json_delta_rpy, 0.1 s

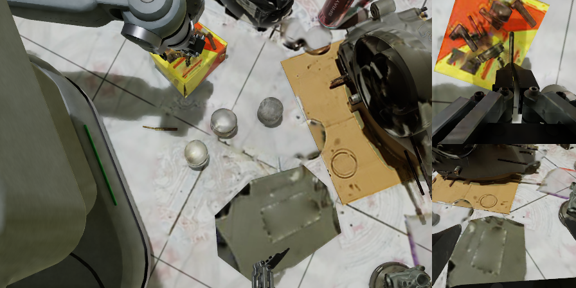R 299 -316 241, 78 23 -58, 26 -97 -4, 101. L 279 164 134, 17 7 -98, 70 -71 7, 4. Camera 193 -166 1018, 6 15 -99, 92 -40 0

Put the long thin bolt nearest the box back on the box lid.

{"left": {"position": {"x": 4.0, "y": 0.5, "z": -1.1}, "rotation": {"roll": -0.2, "pitch": -0.1, "yaw": -0.6}, "grip": 0.00}}
